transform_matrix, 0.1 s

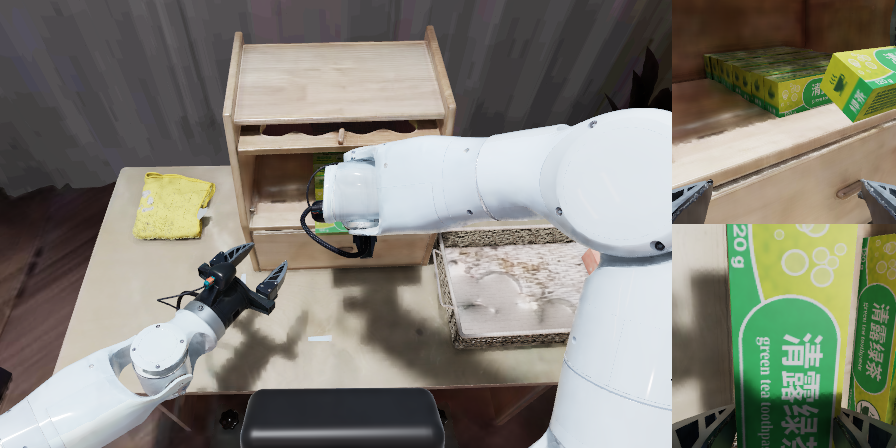R 487 -59 243, 44 -7 -90, 90 4 43, 41. L 429 123 207, 84 -51 -21, -52 -85 0, 70. Camera 1 3 910, 58 -1 -81, -1 -100 0
right matrix: -0.008 0.900 0.436 0.487 0.997 0.041 -0.066 -0.059 -0.077 0.434 -0.897 0.243; gripper: 0.041
left matrix: 0.179 -0.520 0.835 0.429 -0.105 -0.854 -0.509 0.123 0.978 0.003 -0.207 0.207; gripper: 0.070

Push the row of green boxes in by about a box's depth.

right matrix: -0.005 0.891 0.453 0.490 0.997 0.040 -0.068 -0.059 -0.078 0.452 -0.889 0.243; gripper: 0.029
left matrix: 0.180 -0.518 0.836 0.429 -0.106 -0.855 -0.508 0.124 0.978 0.003 -0.209 0.206
